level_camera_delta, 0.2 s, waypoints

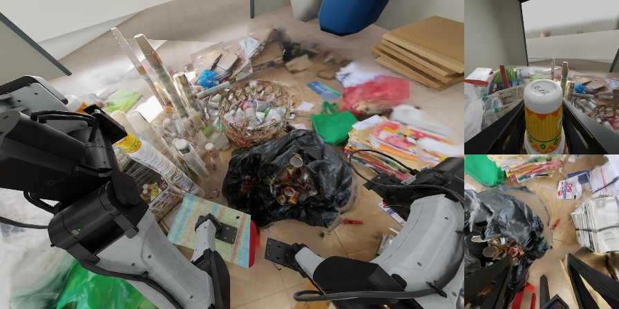R 433 517 94, 33 92 20, 51 0 -86, 81. L -343 159 211, -62 -2 78, 78 0 62, 51. Camera 966, -12 87 49, 99 14 0

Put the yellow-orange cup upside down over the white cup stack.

R500500500500500500501 L505525504500505500490
